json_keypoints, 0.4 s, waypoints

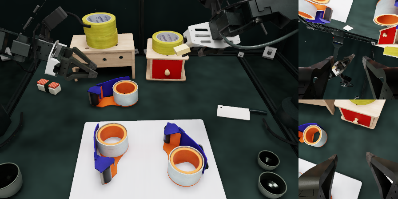R 87 -131 191, 56 37 -74, 36 -92 -18, 52. L 22 138 181, 6 -92 -39, 96 15 -22, 55. Camera -502 23 510, 77 -5 -63, -5 -100 2
{"right": {"points": [20.0, -175.4, 279.8, 74.3, -98.6, 197.1, 100.4, -164.3, 184.4]}, "left": {"points": [15.1, 248.4, 228.2, 58.2, 144.0, 172.9, -14.2, 132.4, 189.6]}}

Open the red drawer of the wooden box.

{"right": {"points": [110.1, -73.3, 165.3, 191.0, -43.3, 75.7, 188.3, -108.8, 75.3]}}
